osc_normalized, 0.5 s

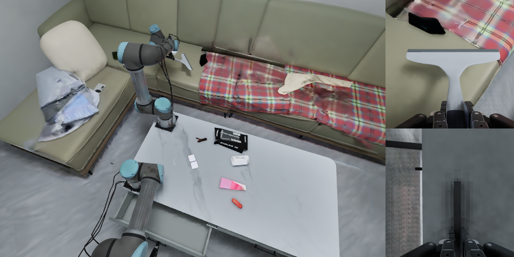R 276 -573 57, 0 100 -3, 1 3 100, 11. L -146 780 366, 29 24 -93, 64 -77 1, 28. Camera 463 -425 1453, -16 46 -87, 94 33 0

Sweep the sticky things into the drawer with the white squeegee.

[0.000, 0.000, 0.000, 0.000, 0.000, 0.000, 1.00, 0.414, -0.063, 0.043, -0.115, -0.057, 0.019, 1.00]
